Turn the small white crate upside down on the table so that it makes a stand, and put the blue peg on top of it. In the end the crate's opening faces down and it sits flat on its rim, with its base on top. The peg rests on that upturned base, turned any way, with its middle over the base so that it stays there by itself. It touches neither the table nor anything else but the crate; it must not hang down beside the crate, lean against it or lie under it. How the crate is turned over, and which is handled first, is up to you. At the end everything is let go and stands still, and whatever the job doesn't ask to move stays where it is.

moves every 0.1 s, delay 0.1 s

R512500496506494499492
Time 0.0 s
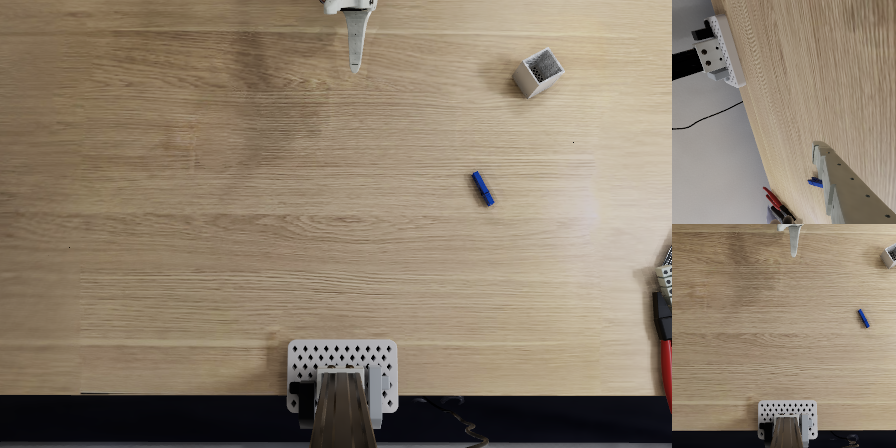C580 R504638320501559419525578557115

R524498492511488498492
R531497491514485498486
R533497492514485499490
R534496494513485500486
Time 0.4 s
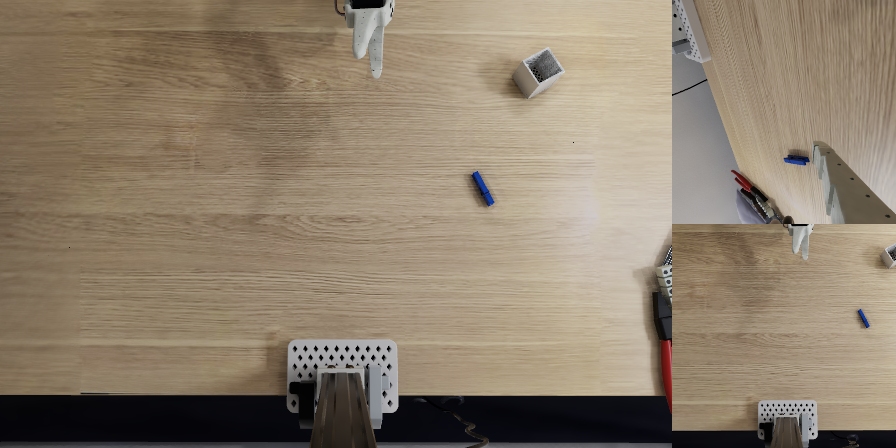C580 R514638317514573433515566574101

R535497497514485501490
R537498500515485503485
R538497502514485503490
R539497505513485504486
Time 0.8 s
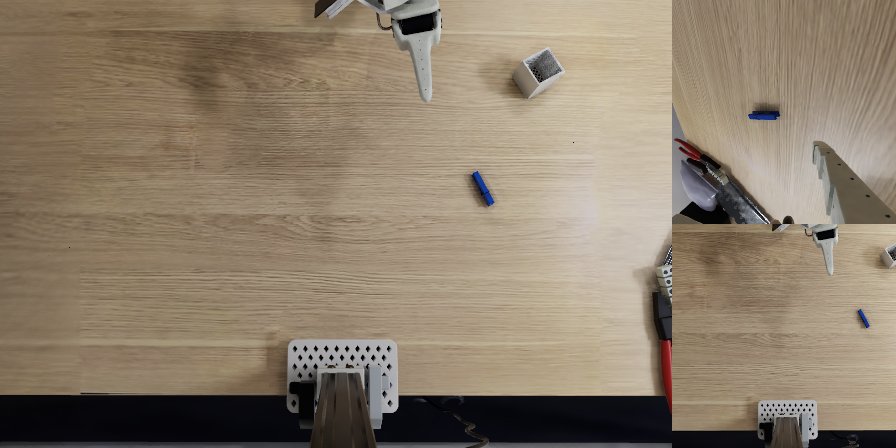C580 R528637316523585453497549587084

R538498507513486505491
R524498504508491504494
R524498506507491504491
R531501512511489507492
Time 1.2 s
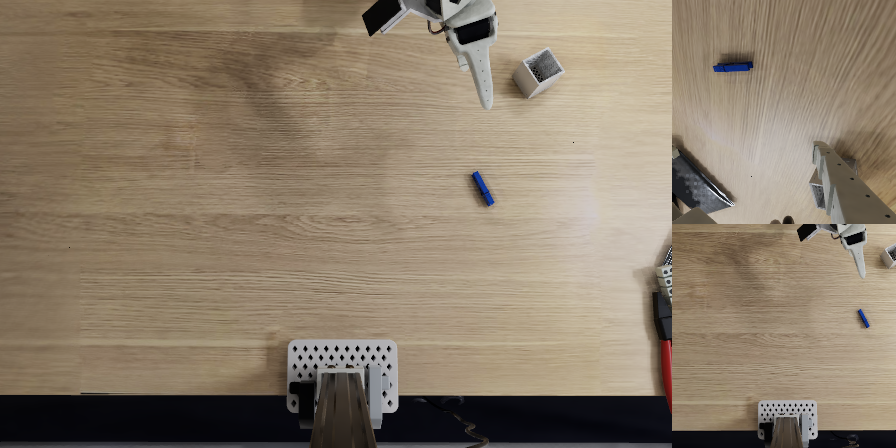C580 R539637318523592469481535591073

R525500509507491505494
R522500509506493505493
R524502513508492507494
R524502513507491506500
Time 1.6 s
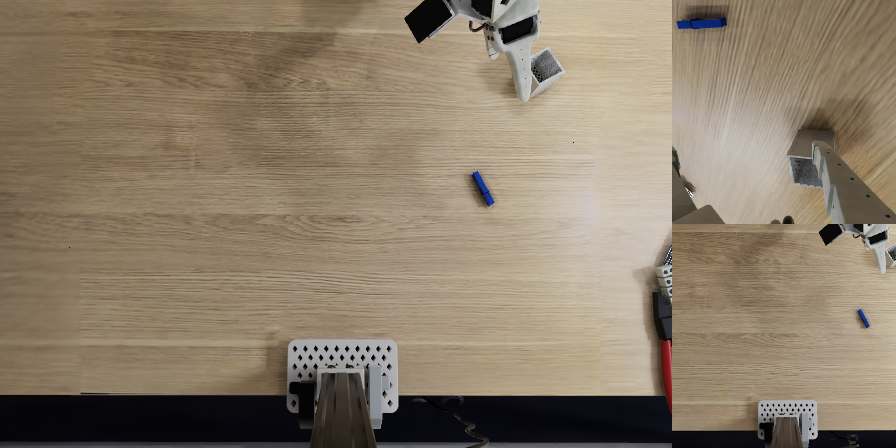C580 R549637323517597484467521592063

R519502510504493504500
R516503509503495503500
R513504510503496503500
R511503508503496503500
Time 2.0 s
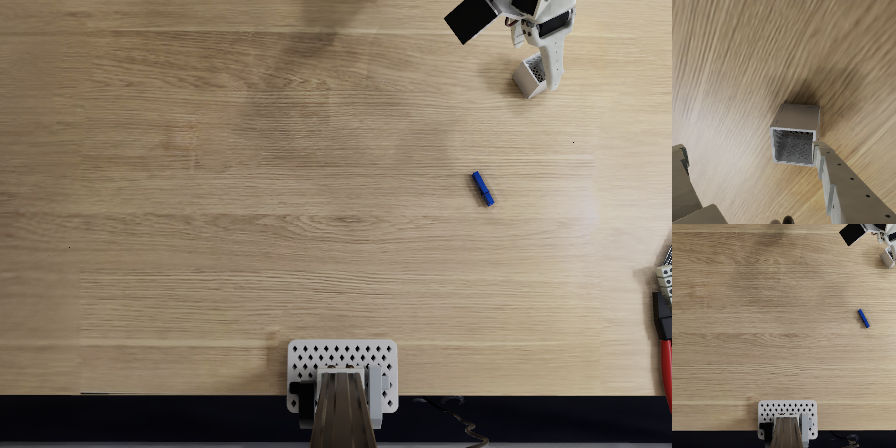C580 R555638326514599490459515590062

R509503507502497503500
R508502506501498501500
R507502507501497502500
R508502506502497502500
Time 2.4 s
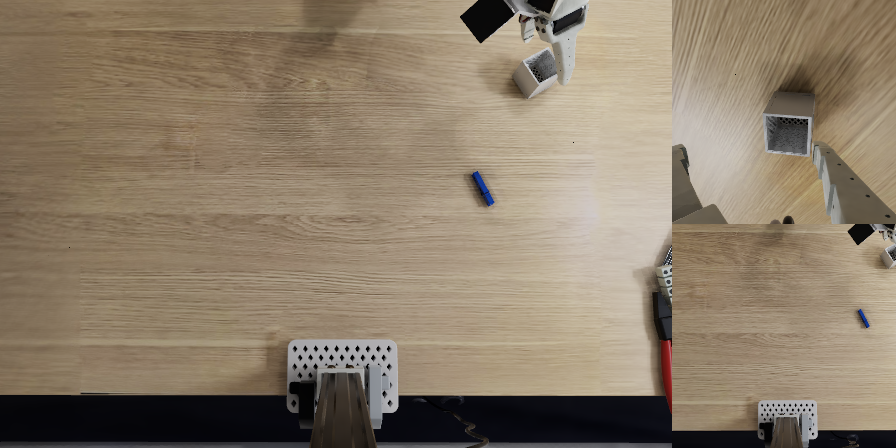C580 R557639328511599493456512589062

R508502506502497502500
R505502505
R503501503
R502501502
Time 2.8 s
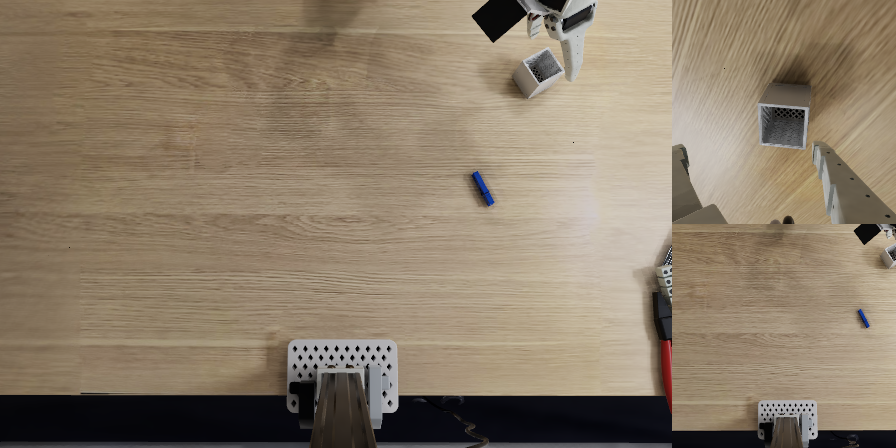C580 R559639329510599494454510588062

R502501502
R501501503
R501501503
R501501502
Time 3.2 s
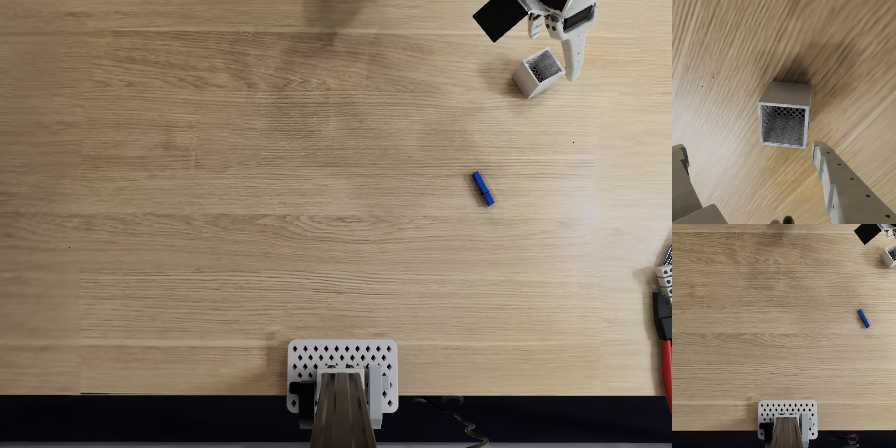C580 R559639329510599494454510588062

hold
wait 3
R502513503502500503500
R504524505503499505500
R503518504502499503500
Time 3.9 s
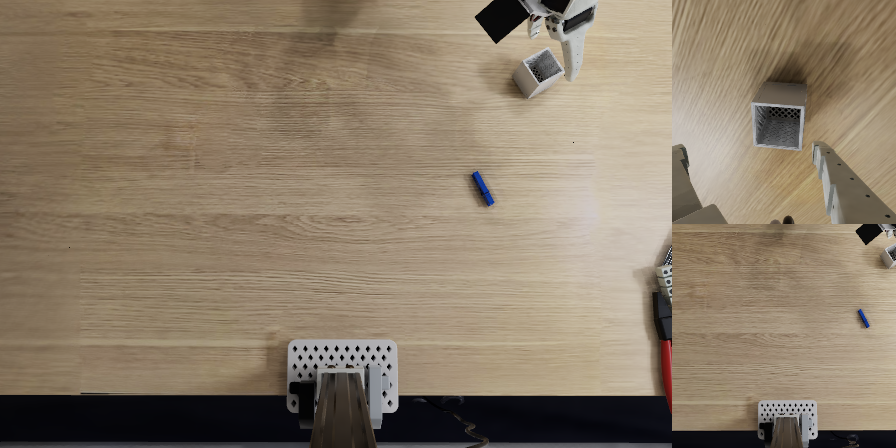C580 R560644330507600496453506588062

R501515501
R502516500
R501516500
R500514500
